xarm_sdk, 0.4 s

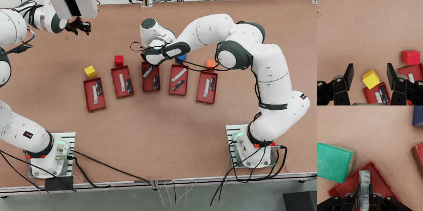R 466 -19 32, -1 -2 -100, -59 -81 2, 19. L 561 341 232, 22 -5 -97, -11 -99 3, 58. Camera -308 -25 1214, 40 -2 -92, -5 -100 0
right.set_servo_cartesian([466.2, -19.5, 32.2, 178.9, -0.3, -36.1])
right.set_gripper_position(181)
left.set_servo_cartesian([560.9, 340.7, 232.1, 178.5, -13.2, -6.1])
left.set_gripper_position(557)

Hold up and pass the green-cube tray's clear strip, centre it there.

right.set_servo_cartesian([476.3, -44.3, 164.9, 179.6, 0.3, -21.0])
right.set_gripper_position(0)
left.set_servo_cartesian([476.6, 246.2, 225.0, 178.3, -24.9, -9.6])
left.set_gripper_position(561)
